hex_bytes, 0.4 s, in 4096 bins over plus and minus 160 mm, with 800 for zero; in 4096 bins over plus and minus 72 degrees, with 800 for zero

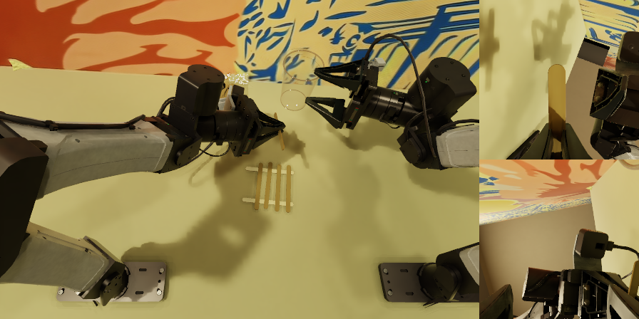R 147 399 339, -94 2 34, -5 98 -18, 64. L 77 462 292, 90 38 23, 29 -89 34, 9. Camera 587, 0 90 43, 100 -1 0

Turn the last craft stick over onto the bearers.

9957B56CC8258A68005866F1558856AF78A7985F50
